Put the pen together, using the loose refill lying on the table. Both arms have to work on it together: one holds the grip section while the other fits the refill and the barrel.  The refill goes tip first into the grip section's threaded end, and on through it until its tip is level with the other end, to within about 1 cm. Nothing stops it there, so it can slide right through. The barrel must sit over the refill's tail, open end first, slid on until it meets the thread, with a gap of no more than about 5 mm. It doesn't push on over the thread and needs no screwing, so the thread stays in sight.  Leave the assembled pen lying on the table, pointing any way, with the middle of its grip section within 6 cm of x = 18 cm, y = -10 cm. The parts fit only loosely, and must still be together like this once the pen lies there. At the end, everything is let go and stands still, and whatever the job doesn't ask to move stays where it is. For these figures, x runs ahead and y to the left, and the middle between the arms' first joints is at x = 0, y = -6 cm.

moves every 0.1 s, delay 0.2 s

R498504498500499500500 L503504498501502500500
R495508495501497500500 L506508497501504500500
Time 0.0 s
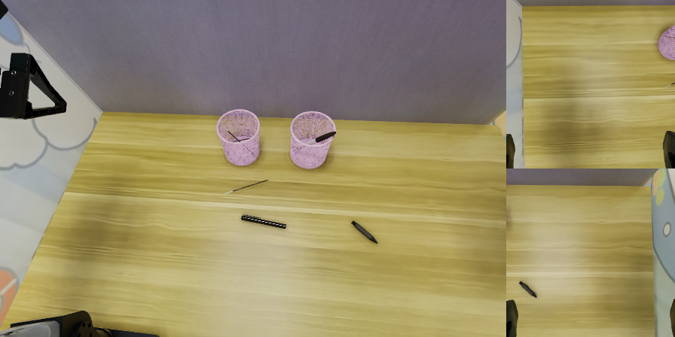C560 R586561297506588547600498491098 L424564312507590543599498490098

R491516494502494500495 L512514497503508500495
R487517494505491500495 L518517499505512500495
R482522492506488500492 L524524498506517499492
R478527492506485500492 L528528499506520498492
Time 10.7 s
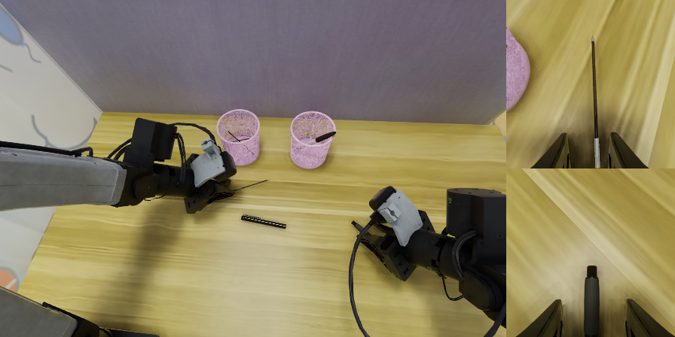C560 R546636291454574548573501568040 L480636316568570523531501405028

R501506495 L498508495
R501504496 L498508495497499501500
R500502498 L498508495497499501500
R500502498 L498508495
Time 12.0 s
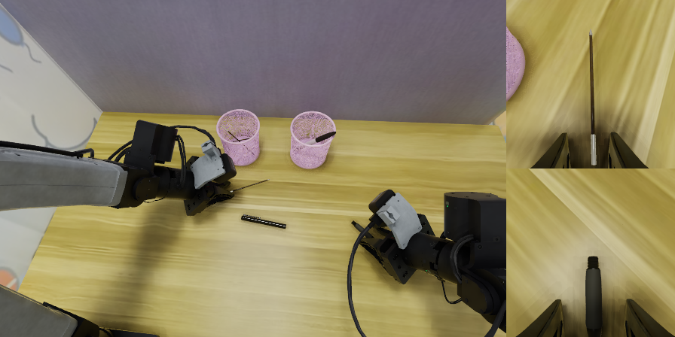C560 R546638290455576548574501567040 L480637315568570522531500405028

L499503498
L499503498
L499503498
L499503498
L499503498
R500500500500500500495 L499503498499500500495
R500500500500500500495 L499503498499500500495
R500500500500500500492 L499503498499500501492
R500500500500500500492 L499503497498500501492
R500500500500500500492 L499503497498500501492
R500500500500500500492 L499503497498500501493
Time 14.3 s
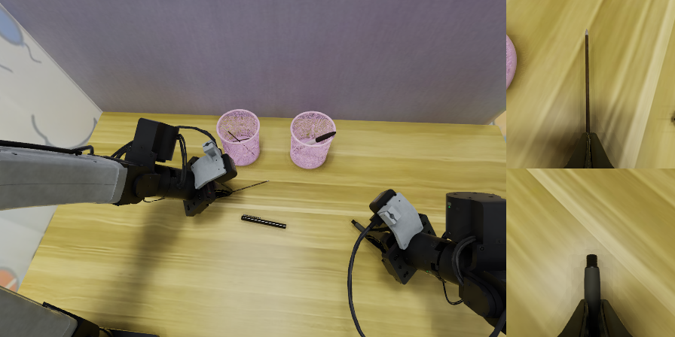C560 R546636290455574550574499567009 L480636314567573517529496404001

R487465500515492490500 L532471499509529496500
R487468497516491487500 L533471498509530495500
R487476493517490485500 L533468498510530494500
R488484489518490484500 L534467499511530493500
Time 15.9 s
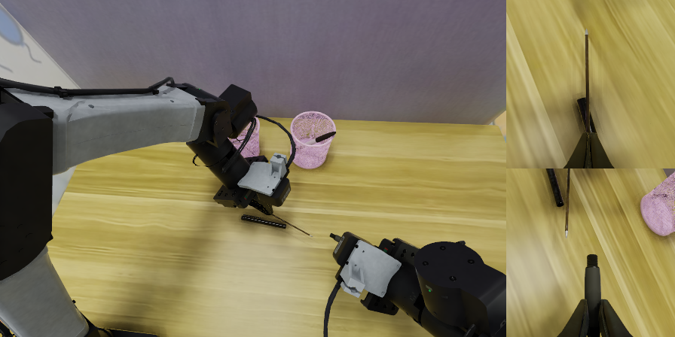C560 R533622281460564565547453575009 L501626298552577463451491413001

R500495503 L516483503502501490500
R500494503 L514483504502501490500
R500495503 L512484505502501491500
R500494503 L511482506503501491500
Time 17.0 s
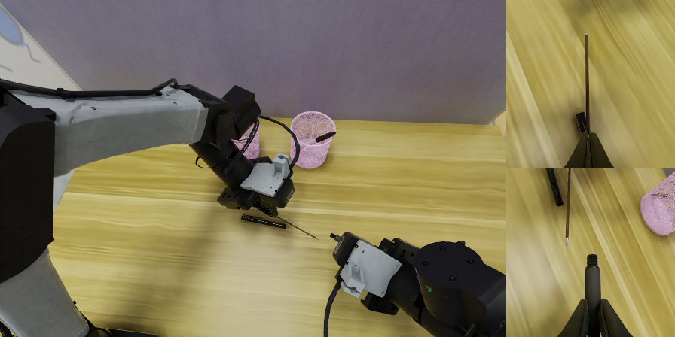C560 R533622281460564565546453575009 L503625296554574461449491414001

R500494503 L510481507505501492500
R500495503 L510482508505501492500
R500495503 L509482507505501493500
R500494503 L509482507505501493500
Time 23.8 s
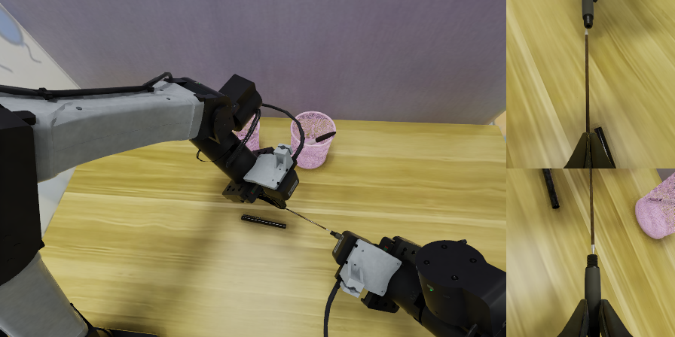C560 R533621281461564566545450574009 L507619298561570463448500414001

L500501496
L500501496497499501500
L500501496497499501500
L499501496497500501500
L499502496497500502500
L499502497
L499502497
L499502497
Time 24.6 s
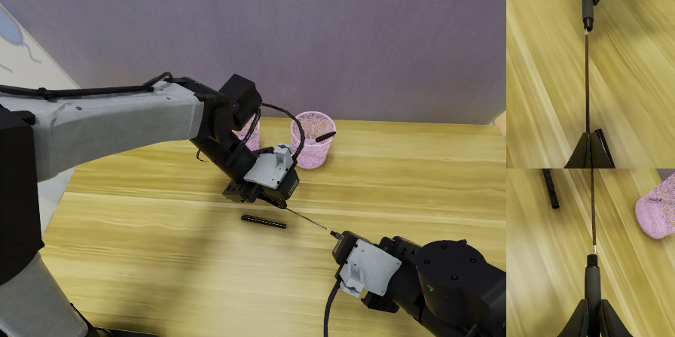C560 R533621281461564566545450574009 L507619298561570463448500414001

L499502497
L499502497
L500502498
L500502498
L500503499
L500503499
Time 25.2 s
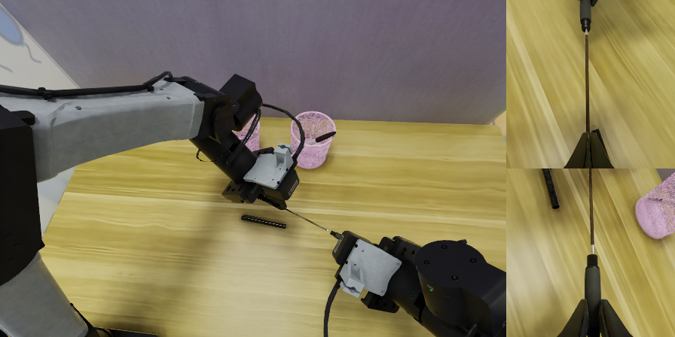C560 R533621281461564566545451574009 L507619297561570462448499415001

L500503499
L497503500
L495503502
L493503503499499500500
L492503505
L490503506
L488503507
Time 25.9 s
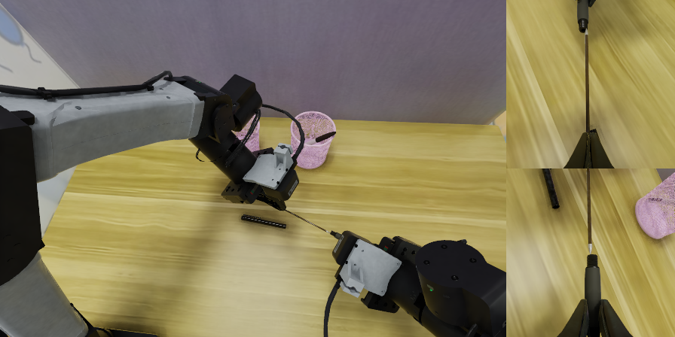C560 R533621281461564566545451574009 L506619297560570461448498415001

L489505508502499501500
L491507508503499502500
L492508506503499503500
L491508506502499504500
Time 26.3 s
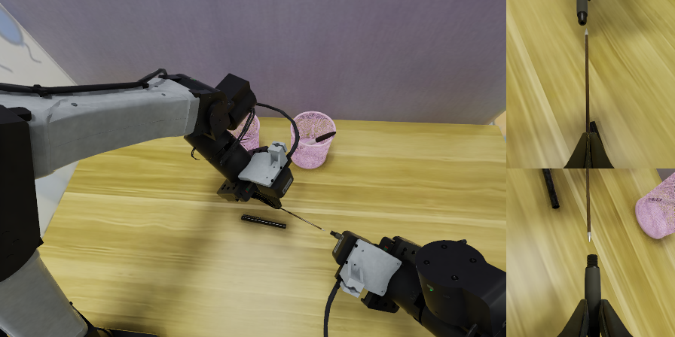C560 R533621281461564566545451574009 L504619298560570462448498414001

L492507505501499503500
L493505505
L495504504501499500500
L496503503
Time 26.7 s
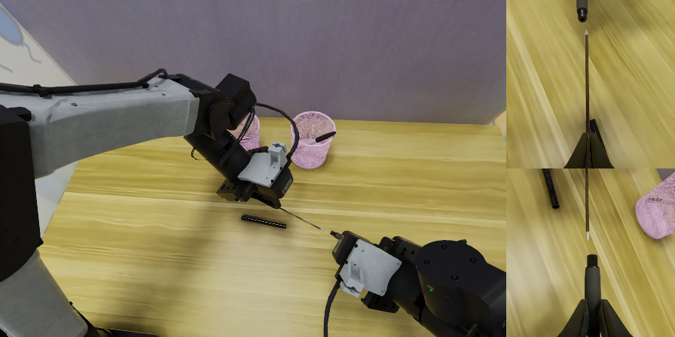C560 R533621281461564566545451574009 L504619298560571462448498414001

L496502503500499499500
L496502502
L498502500
L501502499499499500500
L501502498
L500502499
L499502500
L499502500
L500502500
L499502500
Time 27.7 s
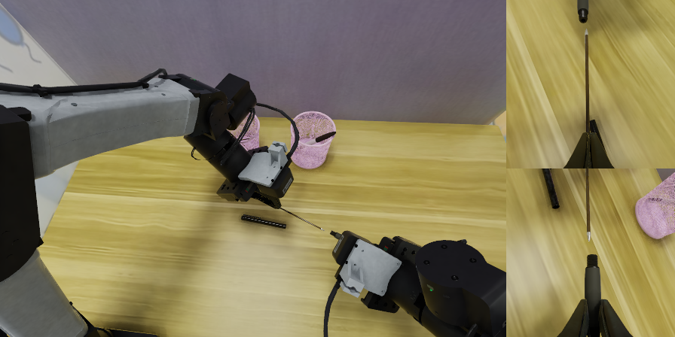C560 R533621281461564566545451574009 L504619298560570462449497414001

L499502499
L499502499
L499502499
L499503499
L499502499
L498503498
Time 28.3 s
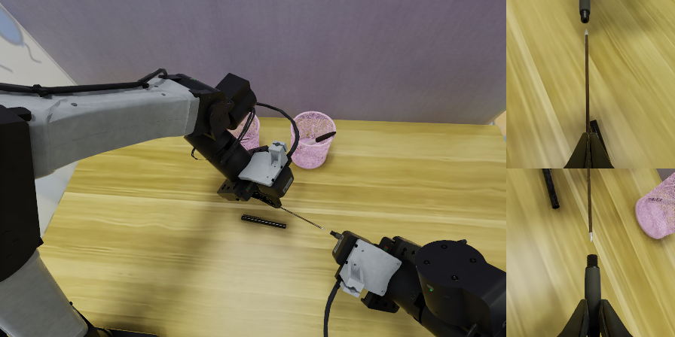C560 R533621281461564566545451574009 L504619298560570463449498414001

L498503498
L498503498
L497505499500500502500
L497507499501500504500
L498508499501500504500
L499508498501500505500
L499507498501500504500
L499506499500500503500
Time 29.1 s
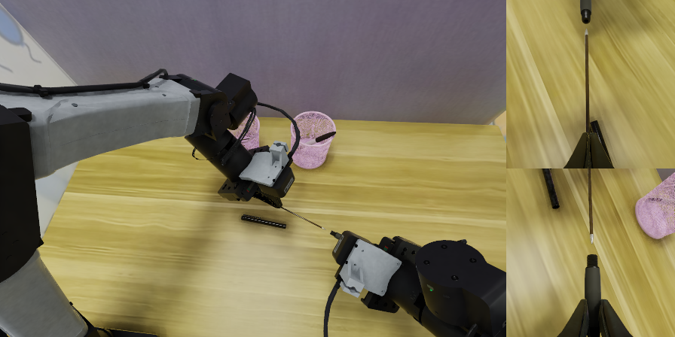C560 R533621281461564566545451574009 L505619298560571462449498414001

L499505499
L499503499499499501500
L500503499
L500502498499500500500
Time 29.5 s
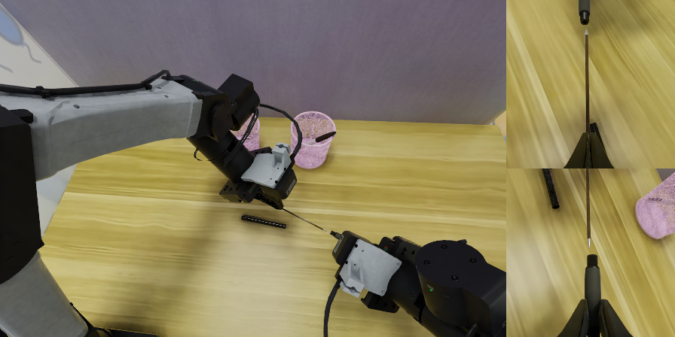C560 R533621281461564566545451574009 L505619298559571462449497414001

L500502498
L500502498
L500503498
L499503498
L499503498
L499503498
L499503498
L499503498
L499503498
L499503498
L499503498
L499503498
L499502498
L500502499
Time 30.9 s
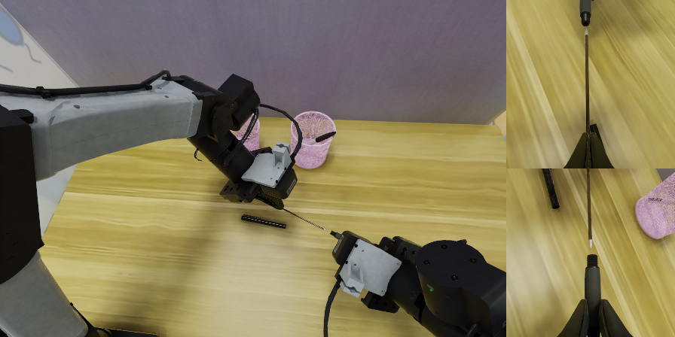C560 R533621281461564566545451574009 L505619298560571462449497414001

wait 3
L501501499
L502500499
L502500499499500499500
L502500500
L502501499
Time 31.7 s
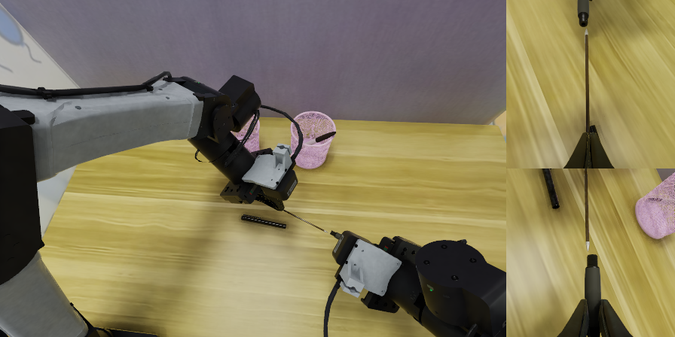C560 R533621281461564566545451574009 L506619297560571462449497414001

L502501499
L503501498
L502501498
L501501498
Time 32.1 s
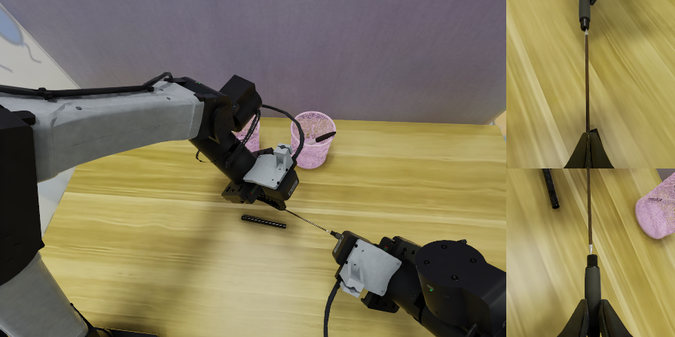C560 R533621281461564566545451574009 L506619297560570462449498414001

L501502498
L501502498
hold
hold
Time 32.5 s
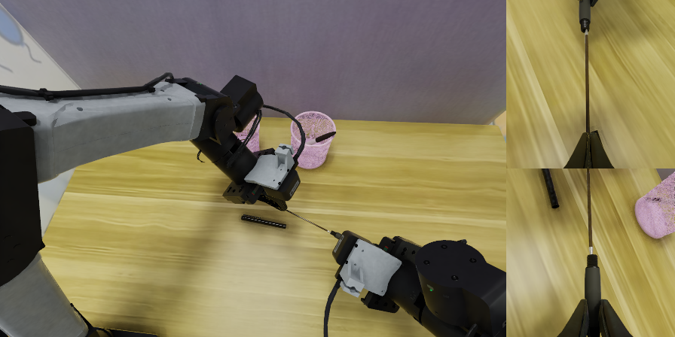C560 R533621281461564567545450574009 L507619297561570462449498414001

hold
L503501497
L506501496
L509501494499500501500
L509501493
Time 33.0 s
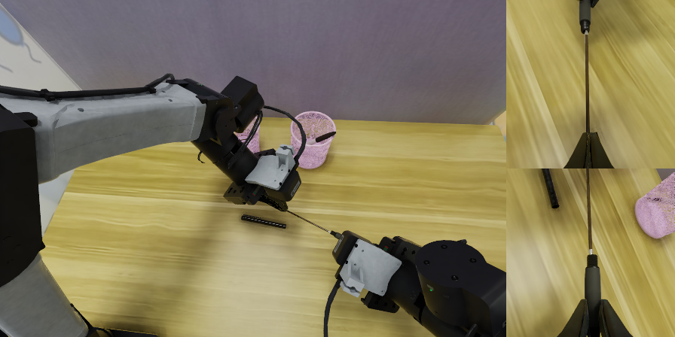C560 R533621281461564567545450574009 L508619296561570462449498414001

L509501494
L509501494
L509501494
L509501494499499502500
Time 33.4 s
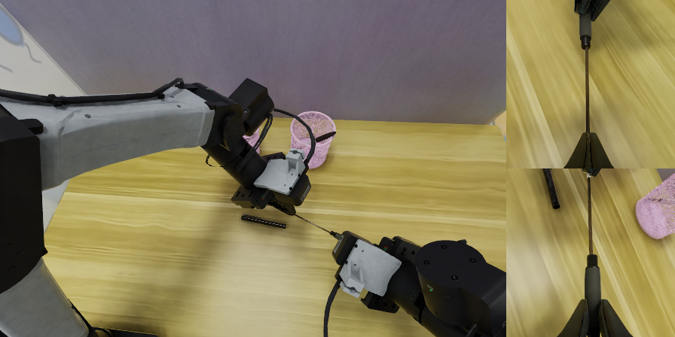C560 R533621281461564566545451574009 L511619294560570461448497414001

L509501495
L509501495
L509501495
L509501495
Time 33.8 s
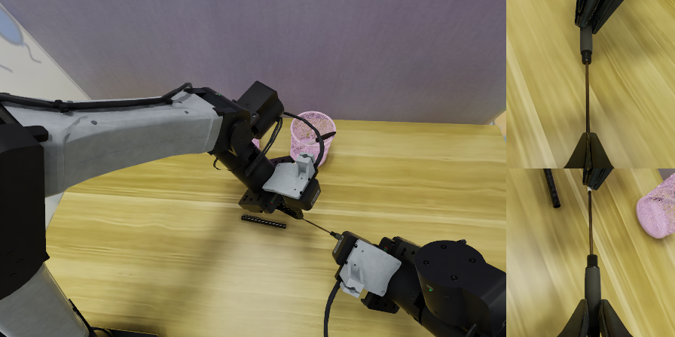C560 R533621281461564566545451574009 L514619292560570461449496414001

L507501496
L507501496500499502500
L507501496
L507501497
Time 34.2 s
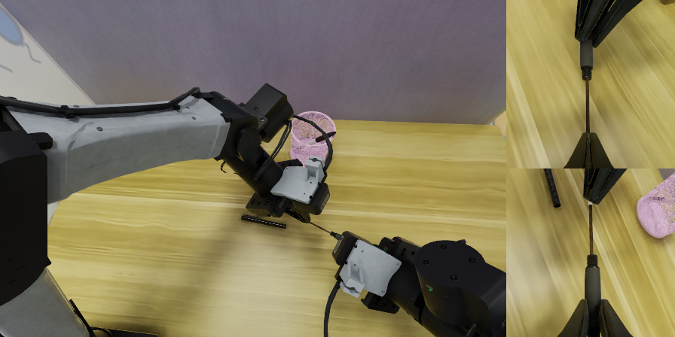C560 R533621281461564566545451574009 L517619291560570461449496414001

L504501499
L502501500
hold
hold
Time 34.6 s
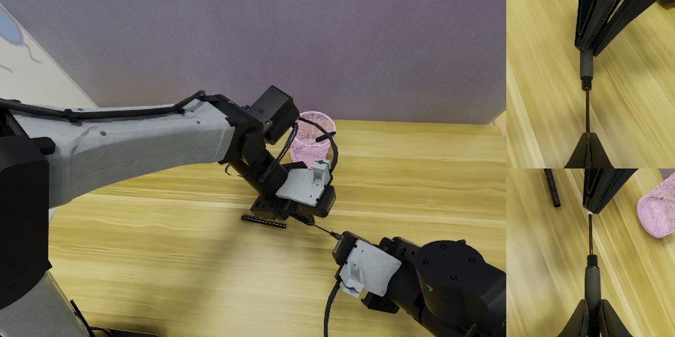C560 R533621281461564566545451574009 L518619290560570461450495414001

hold
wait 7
L500501502
L500501502
hold
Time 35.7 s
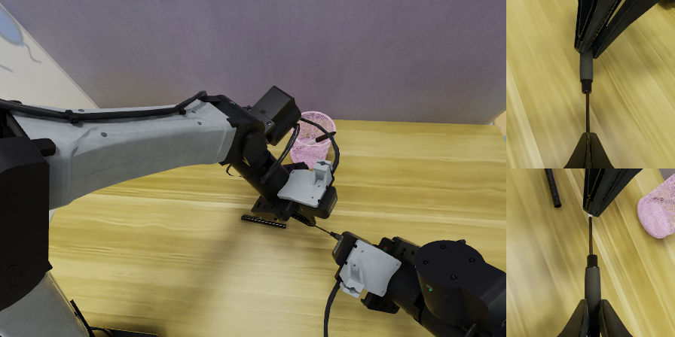C560 R533621281461564566545451575009 L519619290559571461449495414001

L500501502501500500514
L500501502501500500509
L500500502501500500519
R502502499 L499498502500500499514
R501502499 L499497502500500499512
R501502499 L499497502
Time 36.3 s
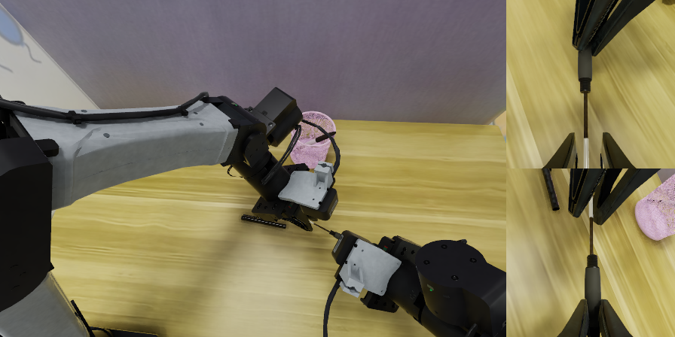C560 R533620282460563566545451574009 L519620290558572462449495414026

R501502499 L496494505501500498500
R501502499 L493490508
R501502499 L485492509501498497500
R501502499 L478493511501497497500
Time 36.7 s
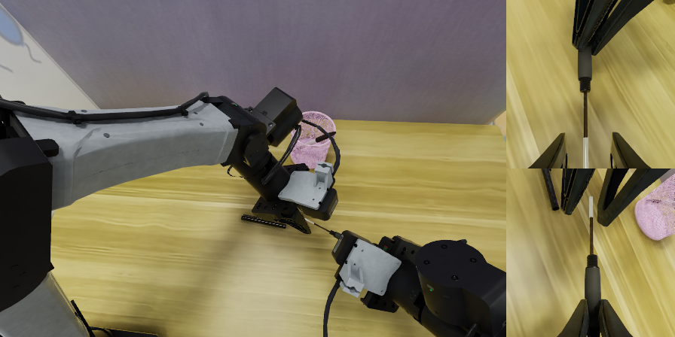C560 R533620282460563567545450574009 L518620289558572461449495414030

R501502499 L469499512501492497506
R501502499 L465502509502489496506
R501502499 L465503507502487496507
R501502499 L467503507501486497505
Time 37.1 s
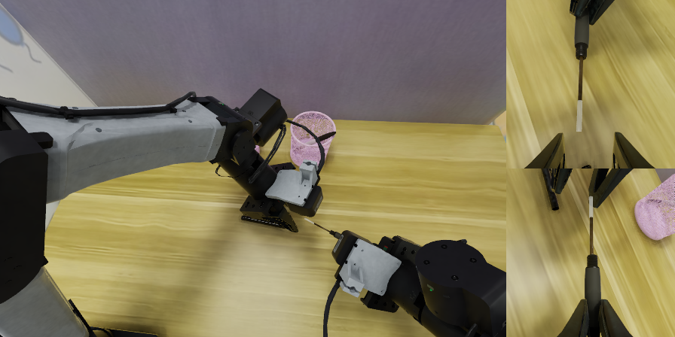C560 R533620282460563567545450574009 L512623292559572464453495412034

L474501506500488498500
L478500505500489498505
L481499505501490497500
L481499505501490498500
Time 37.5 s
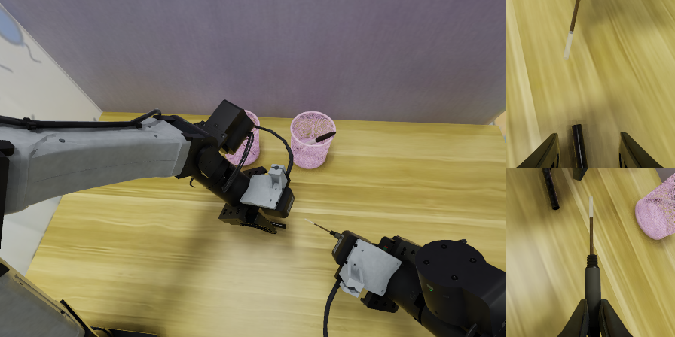C560 R533621281461564566545451574009 L503627293564572473464497407042

L483498504500491498500
L486496504501493498500
L487496504501494498500
L487496504501494498500
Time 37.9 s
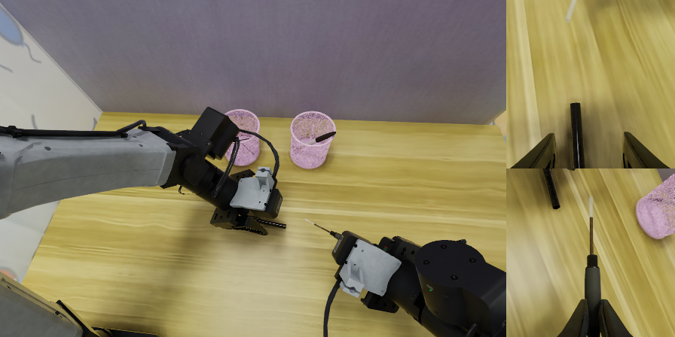C560 R533621281461564566545451574009 L499629294566572478471497404044

L487496504501494498500
L490495503501495498500
L492493503501496498500
L495493504501497498500
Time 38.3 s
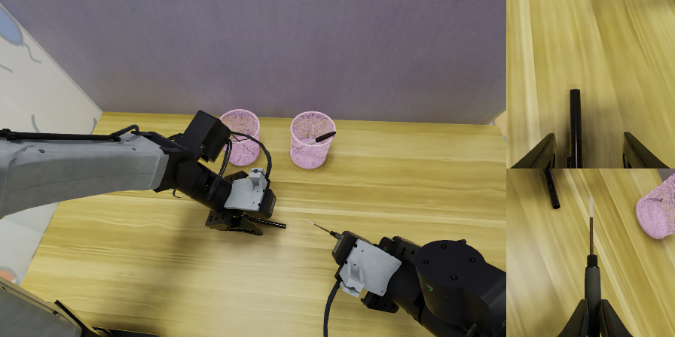C560 R533621281461564566545451574009 L497630295567572480474497404044

L496494506501497498500
L496494505501497498500
L496493505501497497500
L496493505501497497500
L496494505501497498500
L496494504501497498500
L496494504501497498500
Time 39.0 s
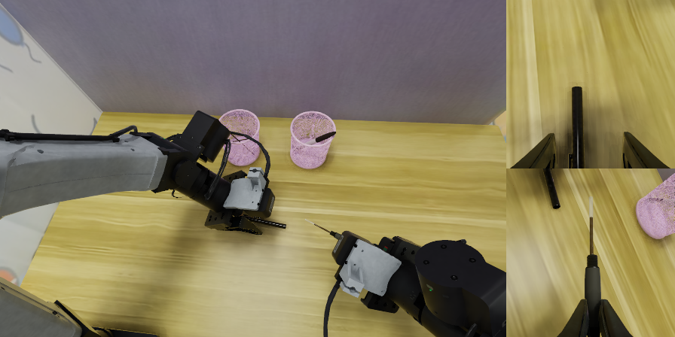C560 R533621281461564566545451574009 L497630295567572480474497403044

L496494504501497498500
L495494503501498498500
L495494503501498498500
L495494503501498498500
L495494503501498498500
L495494503501498498500
L496494503501498498500
L497500502500498498500
L498506500499497499500
L501513498498497500500
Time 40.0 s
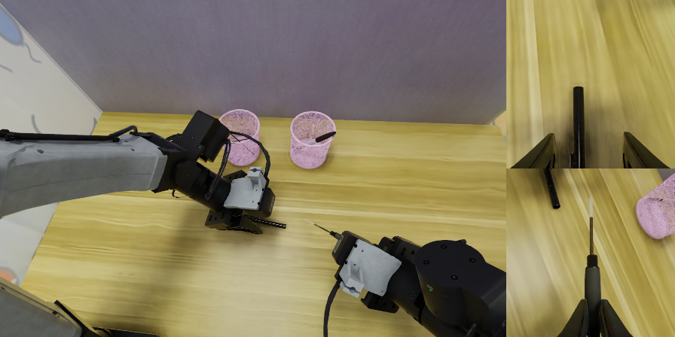C560 R533621281461564566545451574009 L497630295567572481475498403044

L502520494496497501500
L500517493495498502500
L501515492495498501500
L502512495497498500500
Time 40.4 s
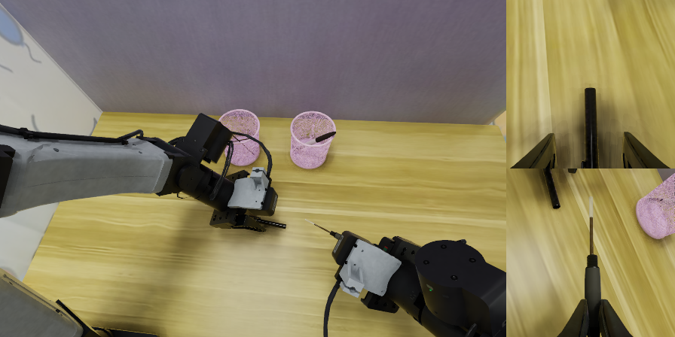C560 R533621281461564566545451574009 L499634296568572482477498403044

L500511495497498500500
L497510494497499501500
L496509495
L496509495
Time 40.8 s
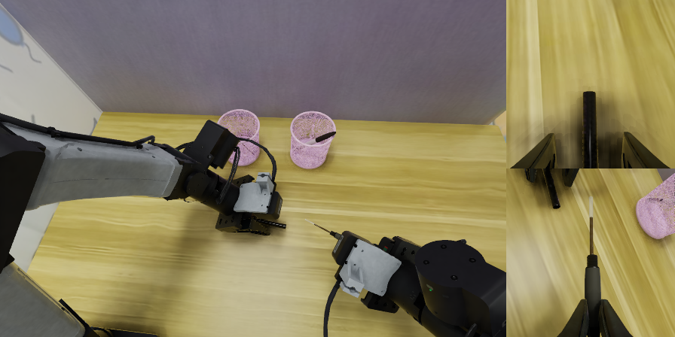C560 R533621281461564566545451574009 L500637296568571483477498403044

L495510494497499501500
L494510493497499501500
L493509493496499502500
L495505495498499501500
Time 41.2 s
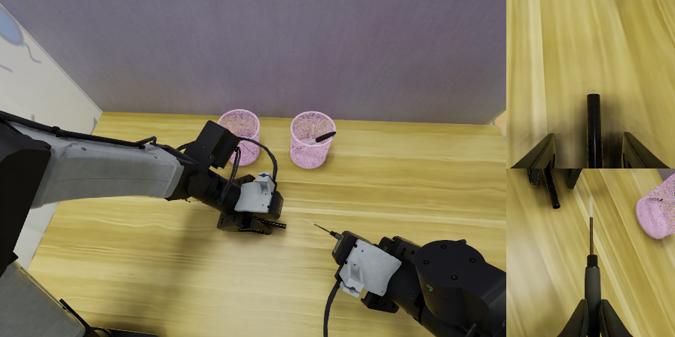C560 R533621281461564566545451574009 L501637297569571483477499403044

L497500499499499500500
L497500498
L497501498
L497501498
L497500498
L497501498
L497501498
L497501498
L497501498
L497501498
L497501498
L497501498
L497501498
L497501498
L497501498
L498501497
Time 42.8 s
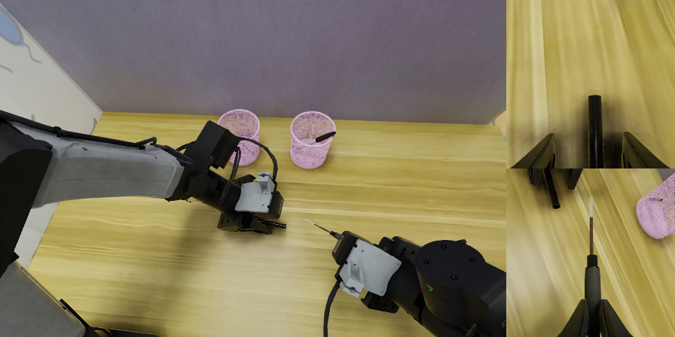C560 R533621281461564566545451574009 L501637297569570483477500403044

L498501497499499501495
L498501497499499501495
L497501498499499501492
L497501498499500501492
L497501498500500501492
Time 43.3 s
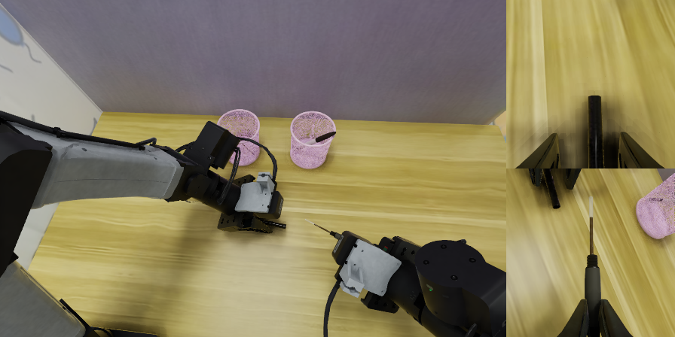C560 R533621281461564566545451574009 L501637297569570484478500403039

L497501498500500501492
L497501498500500501492
L497502498500500501492
L498502498500500501492
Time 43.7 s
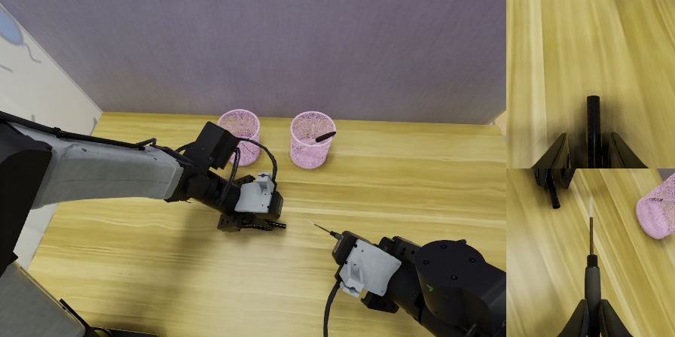C560 R533621281461564566545451574009 L501637297570570483478499403025

L498502498500500501492
L497502498500500502492
L497502499500500502493
L499496502502500500495
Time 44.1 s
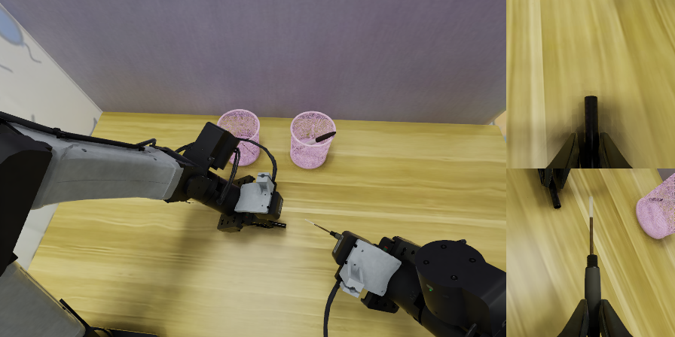C560 R533621281461564566545451574009 L501637297570570483478499403013

L501490505503500499495
L503483509505500498495
L507475513508500496495
L509468515509503496506
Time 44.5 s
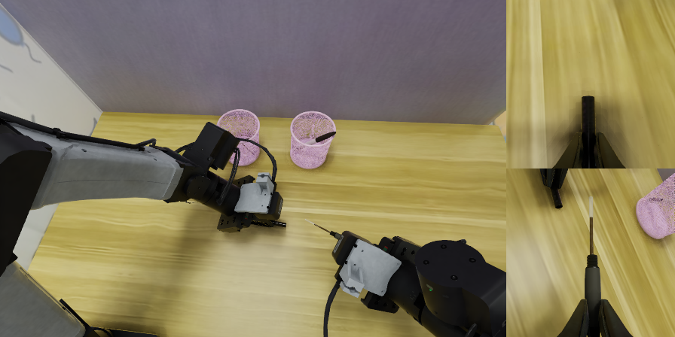C560 R533621281461564566545451574009 L501637297570570483478499403010

L510464515508506497500
L510467514506513500500
L510471513505519502500
L511473512507522501500
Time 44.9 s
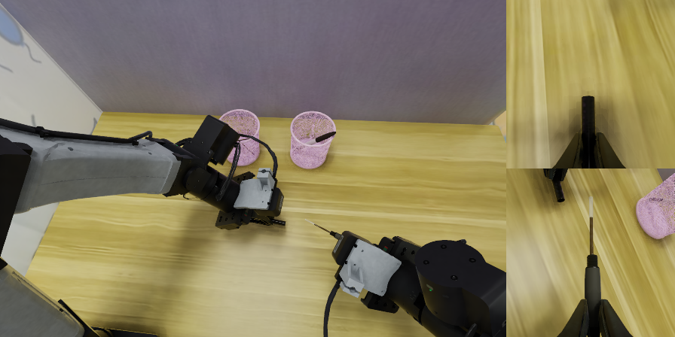C560 R533621281461564566545451574009 L501632296566572479475495403010

L511477511507523501500
L512480508507519498500
L516483508508515495500
L515488502506510494500
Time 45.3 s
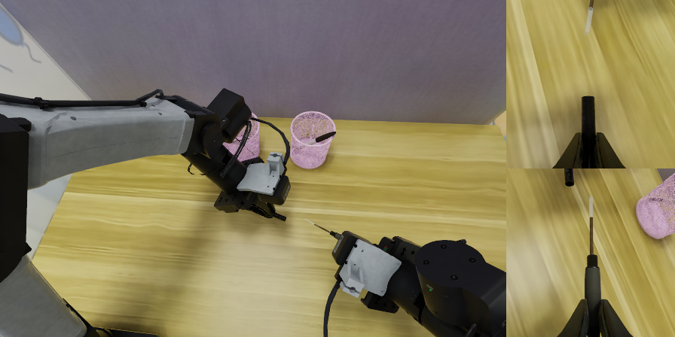C560 R533621281461564566545451574009 L502625298557575467458492410010

L513492499503507494500
L512493499501505494500
L511493499500503494500
L511492499500503494500
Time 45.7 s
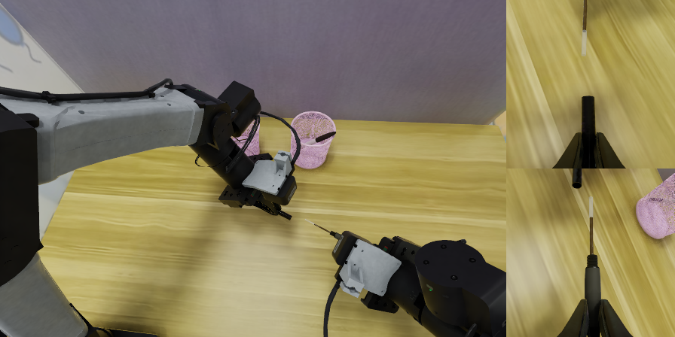C560 R533621281461564566545451574009 L504624297556575465452495412010

L510492499499503494500
L509493500500502495500
L509490501501502494500
L509488501502502494500
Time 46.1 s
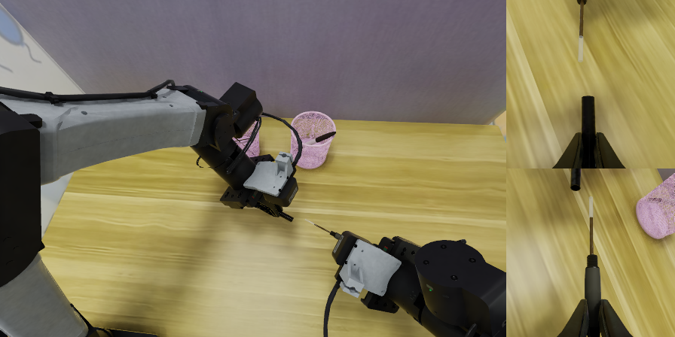C560 R533621281461564566545451574009 L504624297556574464451495413010

L509488501501502494500
L508488501501502495500
L508488501501502495500
L508488501501502495500
L508488502502502495500
L508488502502502494500
L508488501502502495500
L508488501501502495500
L508488501501502495500
L508488502502502495500
L508488502502502495500
L508488502501502495500
L508488501501502495500
L509488501502502494500
L510487501502502493500
L511487500501503493500
L511487499501503493500
L512487499501503493500
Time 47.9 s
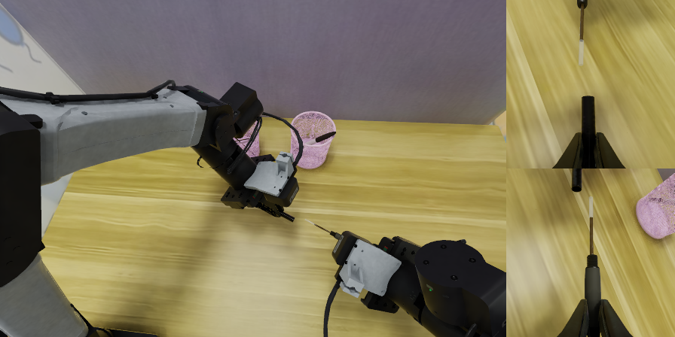C560 R533621281461564566545451574009 L505623297557574464451495413010

L512486500501503493500
L512486500501502493500
L512486501502502493500
L511487501502502493500
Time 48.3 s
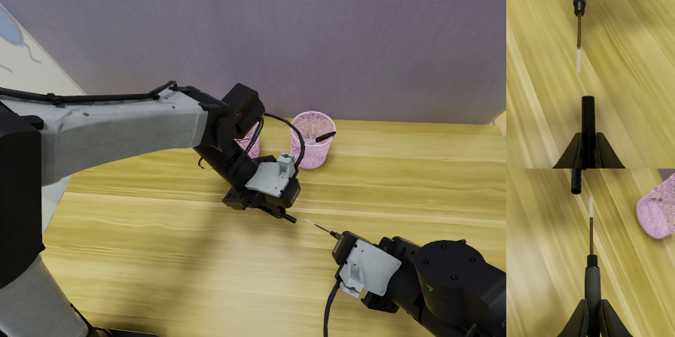C560 R533621281461564566545451574009 L506623296558573463450495413010

L510487501501502494500
L509487501501502494500
L508488501501502494500
L508488501501502494500
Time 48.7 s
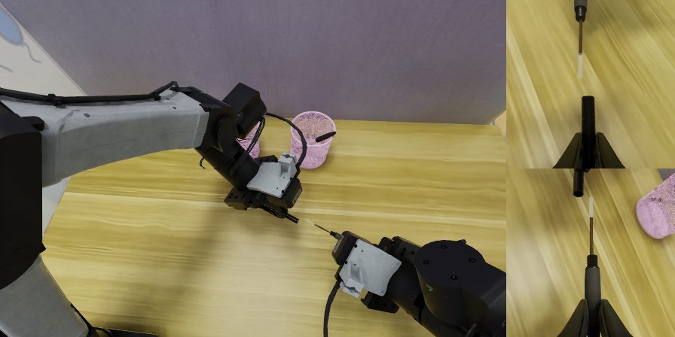C560 R533621281461564566545451574009 L507623296558572463450496414010

L508488502501502494500
L508488502501502495500
L508488502501502495500
L508488502502502495500
L508488502502502495500
L508488502502502495500
L508488502501502495500
L508488502501502495500
L508488502502502495500
L508488503502501495500
L508488502502502495500
L508488502501502495500
L508488502502502495500
L508488502502502495500
L508488502501502495500
L508488502501502495500
L508488502502502495500
L508488503502502495500
L509488502502501494500
L511487503502501493500
L512487502502502493500
L511487501501502493500
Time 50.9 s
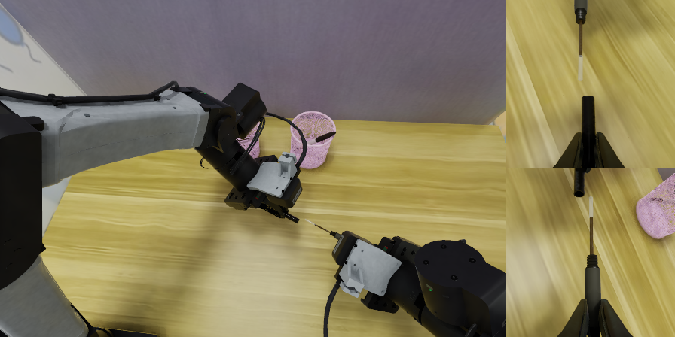C560 R533621281461564566545451574009 L507622296559572463450498414010

L511487501501502494500
L510487502502501494500
L509488502502501494500
L508488502501501494500
